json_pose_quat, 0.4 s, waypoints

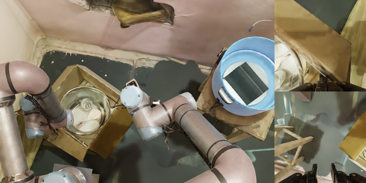R 380 32 15, 13 -21 -97, -10 97 -22, 29. L 328 574 -353, 1 -1 -100, -23 97 -1, 0. Camera 96 40 1369, 24 3 -97, 14 -99 0
{"right": {"position": [0.380, 0.032, 0.015], "rotation": [0.061, -0.059, 0.990, -0.109], "gripper": 0.029}, "left": {"position": [0.328, 0.574, -0.353], "rotation": [0.003, -0.117, 0.993, -0.003], "gripper": 0.000}}

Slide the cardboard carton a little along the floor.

{"right": {"position": [0.381, 0.129, -0.134], "rotation": [0.029, -0.070, 0.989, -0.126]}, "left": {"position": [0.328, 0.535, -0.299], "rotation": [0.034, -0.112, 0.993, 0.023], "gripper": 0.030}}
